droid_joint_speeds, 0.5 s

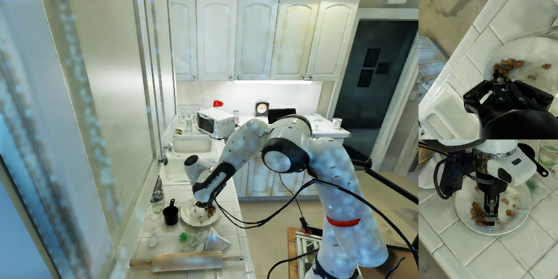R joints 4 28 -23 -117 -11 139 15, 532 -237 23, -16 -29 -94, 37 87 -33, 17. Camera 286 568 792, 27 -87 -41, -96 -29 0

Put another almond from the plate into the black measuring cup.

[0.00, 0.00, 0.00, 0.00, 0.00, 0.00, 0.00, 0.80]
